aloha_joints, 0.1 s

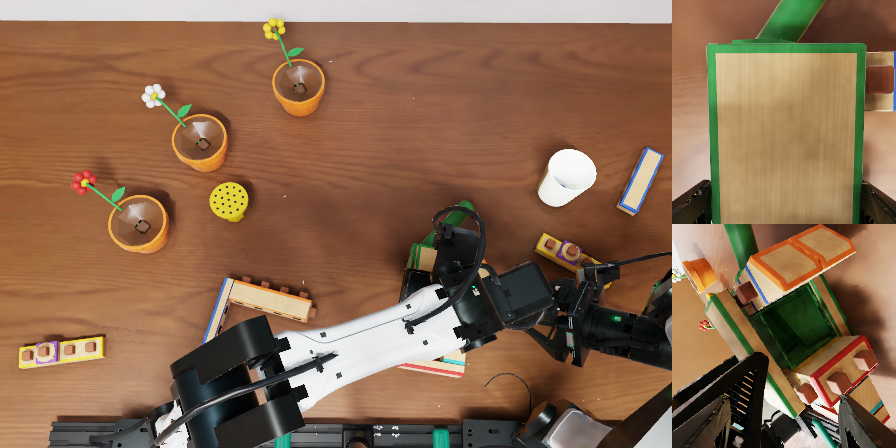R joints -39 79 37 -72 -54 -6, 180 -224 125, 35 77 -53, -55 -29 -78, 50. L joints -69 113 88 -56 -20 -57, 208 -110 110, 38 -1 -92, -16 -98 -6, 63. Camera 24 31 901, 34 0 -94, 0 -100 0
[-1.204, 1.974, 1.540, -0.979, -0.343, -0.990, 0.70, -0.683, 1.380, 0.641, -1.253, -0.948, -0.102, 0.56]

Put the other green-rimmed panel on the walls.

[-1.195, 1.973, 1.545, -0.982, -0.341, -0.981, 0.25, -0.683, 1.380, 0.641, -1.253, -0.948, -0.102, 0.56]
